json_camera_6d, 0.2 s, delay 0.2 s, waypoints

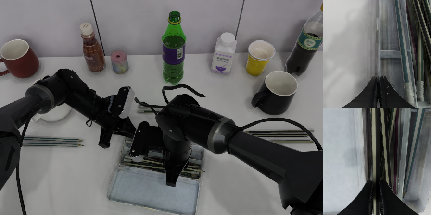R 32 131 696, 1 54 84, 20 -83 53, 6. L -72 67 774, 66 53 54, -20 81 -55, 2. Camera 713, -1 -55 -84
{"right": {"position": [0.032, 0.131, 0.696], "rotation": [-0.979, -0.166, 0.115, 0.202, -0.826, 0.526], "gripper": 0.006}, "left": {"position": [-0.072, 0.067, 0.774], "rotation": [0.725, -0.251, -0.641, -0.203, 0.811, -0.548], "gripper": 0.002}}

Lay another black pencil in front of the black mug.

{"right": {"position": [0.036, 0.128, 0.690], "rotation": [-0.979, -0.164, 0.117, 0.202, -0.818, 0.539], "gripper": 0.001}, "left": {"position": [-0.072, 0.067, 0.774], "rotation": [0.728, -0.249, -0.639, -0.196, 0.817, -0.542], "gripper": 0.000}}
